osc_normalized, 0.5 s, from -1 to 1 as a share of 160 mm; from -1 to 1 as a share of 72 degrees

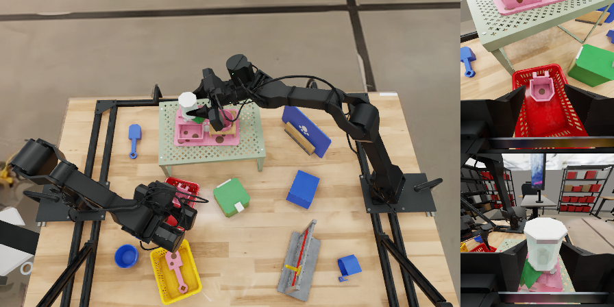R 224 127 220, -12 96 -26, 99 12 -1, 46. L -9 175 89, 64 -32 -70, -45 -89 0, 64. Camera -308 7 1020, 43 0 -90, -2 -100 -2

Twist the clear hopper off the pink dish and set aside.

[0.005, -0.002, 0.137, -0.003, 0.001, 0.064, 0.99, 0.000, 0.000, 0.000, 0.000, 0.000, 0.000, -0.64]
